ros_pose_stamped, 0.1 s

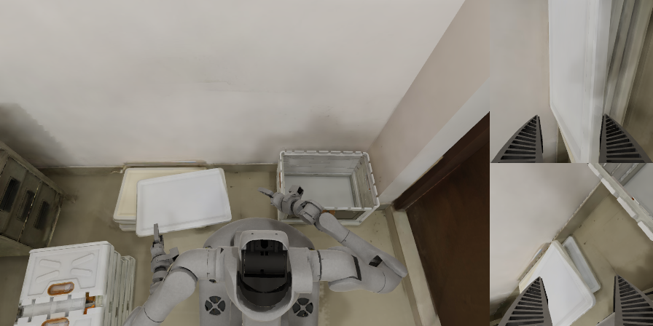R 418 -38 412, 51 48 -71, -37 -62 -69, 99. L 292 532 221, 88 30 -36, -35 -9 -93, 87. Camera -176 36 1725, 51 2 -86, 2 -100 -2
right_pose: {position: {x: 0.4180, y: -0.0378, z: 0.4119}, orientation: {x: -0.882, y: 0.279, z: -0.186, w: 0.332}}
right_gripper: {position: 0.0988}
left_pose: {position: {x: 0.2923, y: 0.5321, z: 0.2206}, orientation: {x: -0.664, y: 0.492, z: -0.323, w: 0.462}}
left_gripper: {position: 0.0871}

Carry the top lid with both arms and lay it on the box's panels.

right_pose: {position: {x: 0.4198, y: -0.0271, z: 0.4083}, orientation: {x: -0.878, y: 0.288, z: -0.177, w: 0.338}}
right_gripper: {position: 0.1002}
left_pose: {position: {x: 0.2934, y: 0.5335, z: 0.2144}, orientation: {x: -0.656, y: 0.492, z: -0.323, w: 0.472}}
left_gripper: {position: 0.0884}
